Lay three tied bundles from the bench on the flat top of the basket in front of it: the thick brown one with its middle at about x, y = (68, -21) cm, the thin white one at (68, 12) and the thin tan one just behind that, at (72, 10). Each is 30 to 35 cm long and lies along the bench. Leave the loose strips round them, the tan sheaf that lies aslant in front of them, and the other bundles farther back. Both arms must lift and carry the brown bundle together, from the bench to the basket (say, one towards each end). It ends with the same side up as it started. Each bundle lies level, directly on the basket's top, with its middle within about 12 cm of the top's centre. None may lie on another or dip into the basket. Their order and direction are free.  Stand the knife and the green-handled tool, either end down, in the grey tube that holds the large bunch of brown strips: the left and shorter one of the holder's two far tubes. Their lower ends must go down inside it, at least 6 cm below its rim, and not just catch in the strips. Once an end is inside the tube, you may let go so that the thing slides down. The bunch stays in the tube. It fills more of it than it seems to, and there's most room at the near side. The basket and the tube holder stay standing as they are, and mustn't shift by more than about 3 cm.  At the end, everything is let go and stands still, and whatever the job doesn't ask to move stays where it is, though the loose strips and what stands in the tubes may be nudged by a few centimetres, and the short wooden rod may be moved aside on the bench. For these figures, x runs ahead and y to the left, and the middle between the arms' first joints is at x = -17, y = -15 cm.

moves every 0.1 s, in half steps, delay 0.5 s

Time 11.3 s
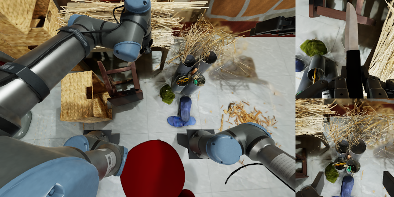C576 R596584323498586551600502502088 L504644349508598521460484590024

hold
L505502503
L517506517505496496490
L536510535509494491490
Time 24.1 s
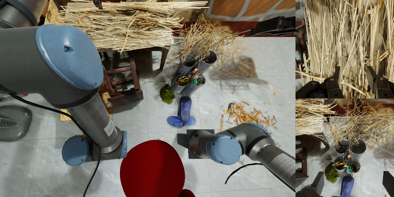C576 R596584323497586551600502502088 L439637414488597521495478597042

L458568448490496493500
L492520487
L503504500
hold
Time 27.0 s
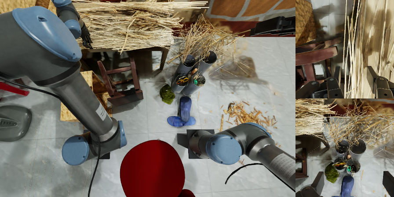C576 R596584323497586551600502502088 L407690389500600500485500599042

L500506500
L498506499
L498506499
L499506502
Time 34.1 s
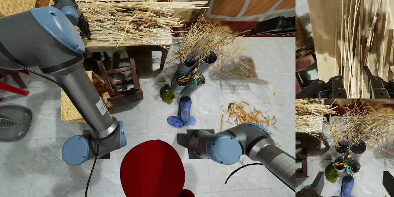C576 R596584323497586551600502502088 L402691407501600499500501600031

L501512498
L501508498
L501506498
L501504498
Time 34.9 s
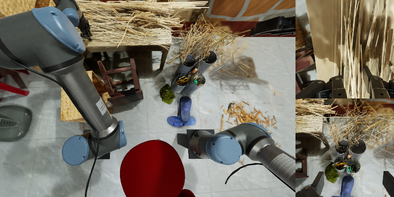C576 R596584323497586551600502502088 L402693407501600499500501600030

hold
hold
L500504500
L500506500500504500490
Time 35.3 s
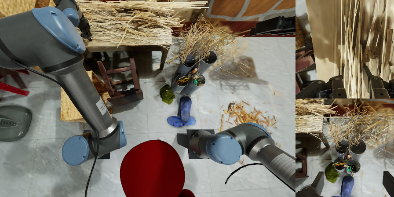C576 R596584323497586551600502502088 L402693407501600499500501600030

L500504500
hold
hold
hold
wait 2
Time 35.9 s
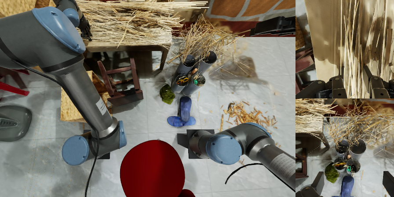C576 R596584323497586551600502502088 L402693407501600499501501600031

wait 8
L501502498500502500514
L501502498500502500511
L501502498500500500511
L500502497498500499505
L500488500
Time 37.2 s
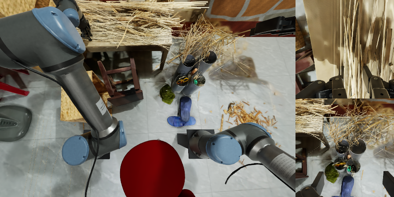C576 R596584323497586551600502502088 L402693407501600499502501600030

L500474500
L499464502
L498460503
L498462503
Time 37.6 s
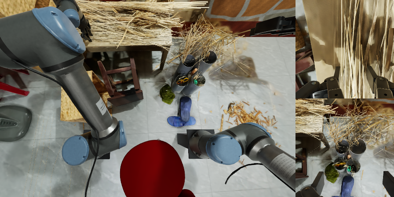C576 R596584323497586551600502502088 L403694407501600499502501600042

L499460502
L499460502
L498462503
L498476503
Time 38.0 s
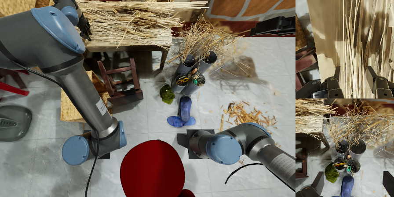C576 R596584323497586551600502502088 L403690407502600498503502600041

L498488503
L499494502
L499494502
L499494502
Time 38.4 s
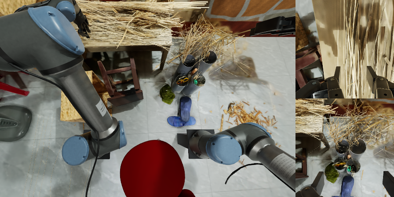C576 R596584323497586551600502502088 L403684407502600498503502600041

hold
hold
hold
hold
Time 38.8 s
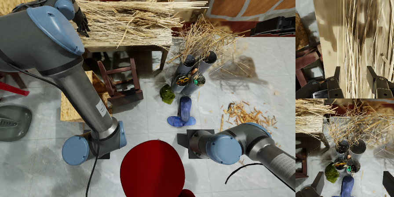C576 R596584323497586551600502502088 L403682407502600498503502600041

hold
L508498516502498501500
L537494558502492501500
L580494608503486502500
L619496636503482502500
L637498635505482503500
L630500610503484502500
L593504569502490501500
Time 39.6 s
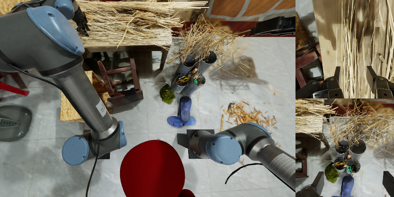C576 R596584323497586551600502502088 L404681409501600499502501600041

L545508527
L512508504
L502508497
L501506498
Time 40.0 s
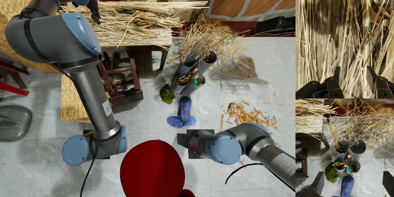C576 R596584323497586551600502502088 L424679433500600503491497600041

L501506498
L501506498
L501506498
L501504498
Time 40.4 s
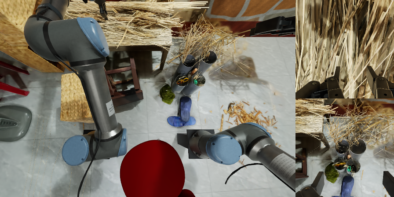C576 R596584323497586551600502502088 L433679439499600504488496599041

hold
hold
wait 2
L500510503
L499520504
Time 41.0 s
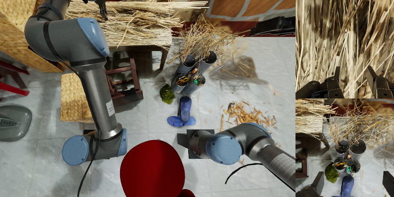C576 R596584323497586551600502502088 L433679439499600503488497599041

L501524506
L500518507
L499518504
L499518504
L500514503
L499516502
L500514500
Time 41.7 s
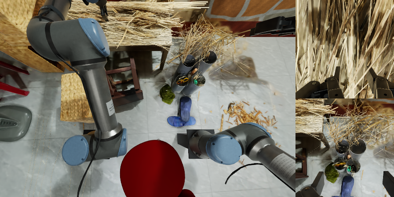C576 R596584323497586551600502502088 L433683439499600503488497599041

L499512502
L499508502
L499508502
L499506502
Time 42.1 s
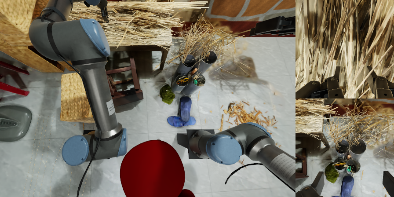C576 R596584323497586551600502502088 L433686440499600503488497599041

L499508502
L499508502
L499506502
L499504502
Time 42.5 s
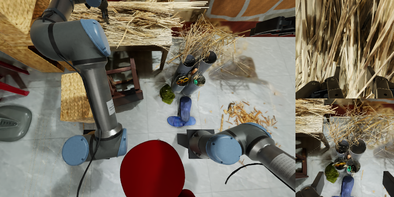C576 R596584323497586551600502502088 L433688440499600503488497599041

L499504502
L500506500
L500506500
L500506500
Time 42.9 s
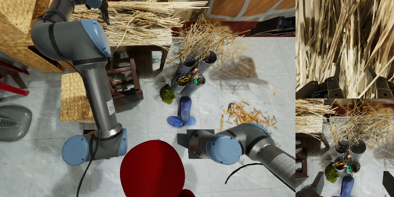C576 R596584323497586551600502502088 L433690440499600503488497599041

L499506502
L499506502
L499504502
L499502502
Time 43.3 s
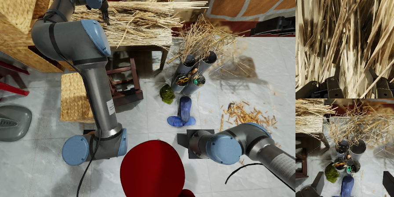C576 R596584323497586551600502502088 L433691440499600503488497599041

L499504502
L500504500
hold
hold
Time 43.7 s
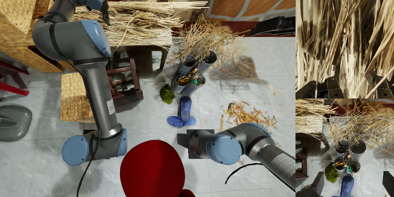C576 R596584323497586551600502502088 L433692440499600503488497599041

hold
hold
L499498502501500498460
L499498502501500498460
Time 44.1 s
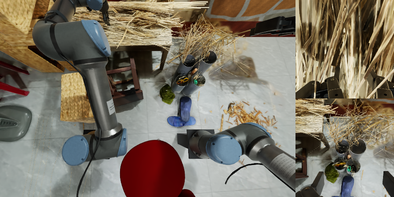C576 R596584323497586551600502502088 L433693440499600503488497599041

L499498502500500500461
L499496502500500500476
L500496500500500500479
L501500498500500500479
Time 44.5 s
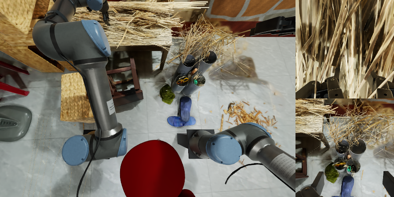C576 R596584323497586551600502502088 L433693440499600503488497599041

L500486500500500500479
L500474500
L501466498
L500466500
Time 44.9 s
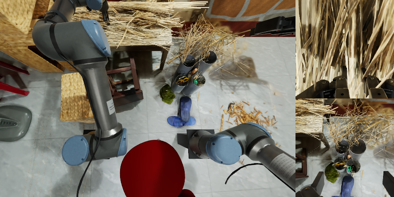C576 R596584323497586551600502502088 L433692440500600503488497599022

L500464500
L500464500
L498464499
L500468500
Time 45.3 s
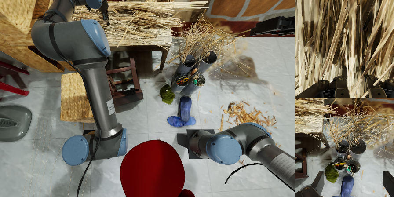C576 R596584323497586551600502502088 L433690440500600503488497599022

L500480500
L500492500
hold
hold
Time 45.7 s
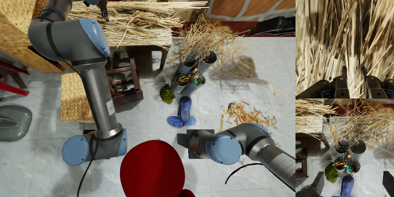C576 R596584323497586551600502502088 L433684440500600503488497599022

L493494495
L475482480500498500490
L449466454
L427452426500494500490
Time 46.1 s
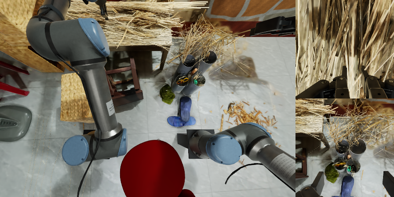C576 R596584323497586551600502502088 L433681440500600503488497599022

L413444401502494501490
L408442381502492501490
L411444363500492500490
L421452353500492500490
L434460348500492500490
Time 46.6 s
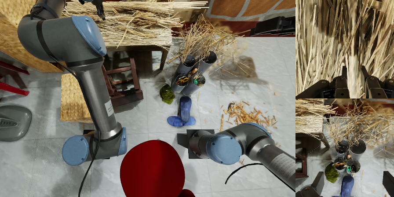C576 R596584323497586551600502502088 L427677434500600503487497599022

L448470355500494500490
L461480372500494500490
L473490400
L486496436500496500490
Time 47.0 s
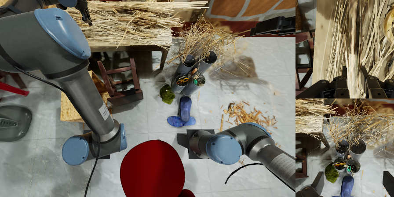C576 R596584323497586551600502502088 L411667412499600503482497598022

L494498474
L499500494
hold
hold
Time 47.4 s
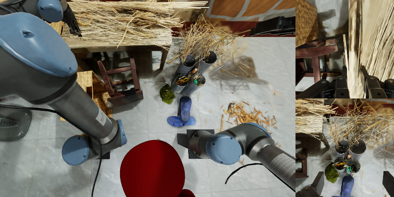C576 R596584323497586551600502502088 L402662386499600503478497597022

hold
L494498491
L478494462
L456486420500498500490
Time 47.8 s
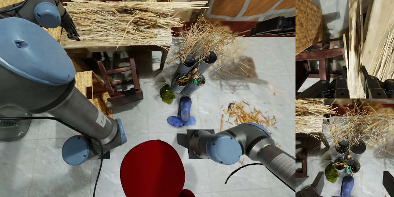C576 R596584323497586551600502502088 L400661380499600503476497597022

L442482378
L436482344500496500490
L442490316500494500490
L454500298500492500490
L476514289502494501490
L497530290502494501490
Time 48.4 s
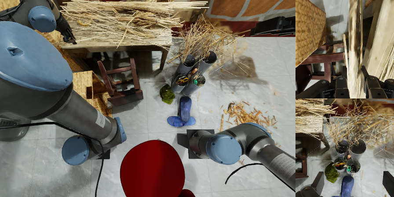C576 R596584323497586551600502502088 L395660371499600503476497597022

L519546300500494500490
L534560321500494500490
L546568346500496500490
L550570374502496501490
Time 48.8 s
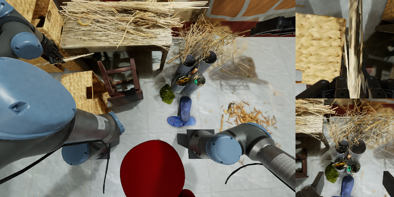C576 R596584323497586551600502502088 L386659337499600503472497596022

L548566402
L539554432500496500490
L523534460
L510514485
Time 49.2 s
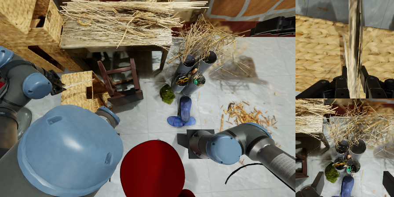C576 R596584323497586551600502502088 L389668301499600503468497595022

L502504497
hold
hold
hold
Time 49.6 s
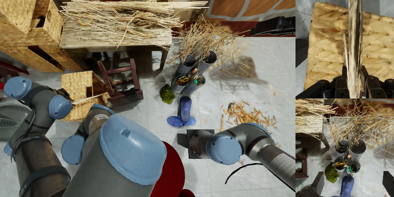C576 R596584323497586551600502502088 L397679284499600503466497594022

L501506498
L501510498
L501512498
L500510500
L500510500
L500508500
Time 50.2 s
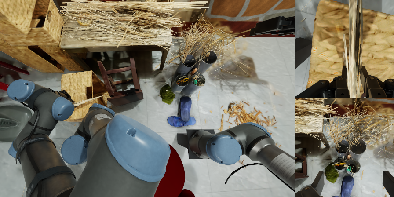C576 R596584323497586551600502502088 L398680282499600503466497594022

L501508498
L500506500
L500506500
L500506500
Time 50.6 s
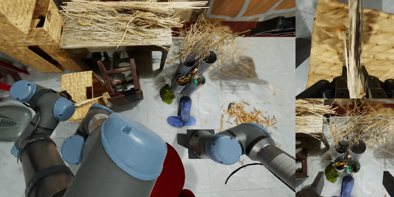C576 R596584323497586551600502502088 L398682282499600503466497594022

L501506498
L501508498
L500506500
L500506500
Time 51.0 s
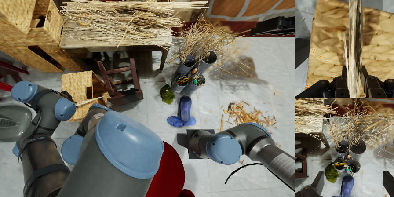C576 R596584323497586551600502502088 L398683282499600503466497594022

L502506501
L503506500
L503506500
L500506500
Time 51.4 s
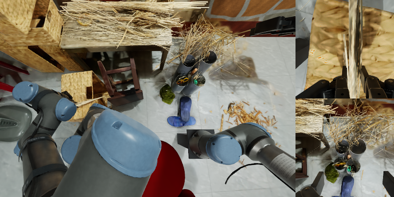C576 R596584323497586551600502502088 L398684282499600503466497594022

hold
hold
hold
hold
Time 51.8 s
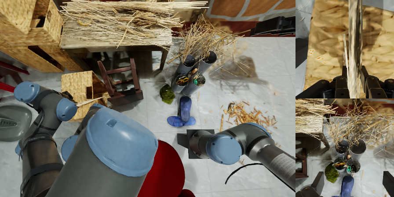C576 R596584323497586551600502502088 L398685282499600503466497594022

L501500498500500500520
L501500498500500500520
L500498500500500500520
L500498500500500500512
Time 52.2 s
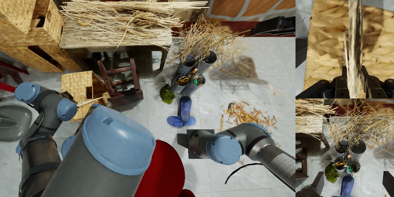C576 R596584323497586551600502502088 L398685283499600503466497594022

L500486500
L500476500
L497466500
L497466500
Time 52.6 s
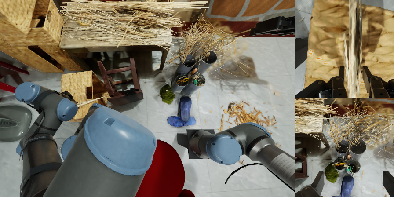C576 R596584323497586551600502502088 L398685282499600503466497594041

L497466500
L499466502
L499466502
L499468502
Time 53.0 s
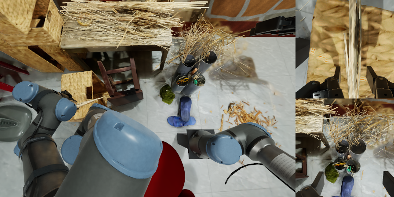C576 R596584323497586551600502502088 L398683282499600503466497594041

L498482499
L498492499
hold
hold
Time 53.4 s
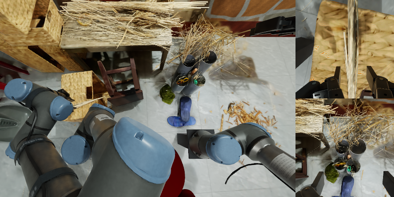C576 R596584323497586551600502502088 L398677282499600503466497594041

hold
L498496503
L490486510
L480472525500502500500
